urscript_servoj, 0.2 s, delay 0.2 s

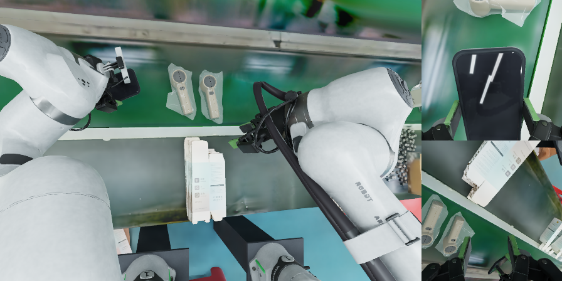R joints -8 -2 24 -123 29 115 137, 466 4 277, -17 40 -90, -69 61 40, 51. L joints 10 26 7 -109 -31 127 110, 604 334 115, 5 -37 -93, -95 -32 7, 79. Camera 431 219 854, 4 -23 -97, 1 -97 23
servoj([-0.1437, -0.0346, 0.4129, -2.1536, 0.5102, 2.0015, 2.3944]) # right
rq_move(104) # right
servoj([0.1709, 0.4532, 0.1205, -1.9037, -0.5493, 2.2204, 1.9224]) # left
rq_move(19) # left

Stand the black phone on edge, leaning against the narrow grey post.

servoj([-0.1349, 0.2482, 0.4262, -1.8367, 0.4849, 1.8359, 2.5173]) # right
rq_move(101) # right
servoj([0.1408, 0.2389, 0.0785, -2.1775, -0.7927, 2.3271, 1.6904]) # left
rq_move(137) # left
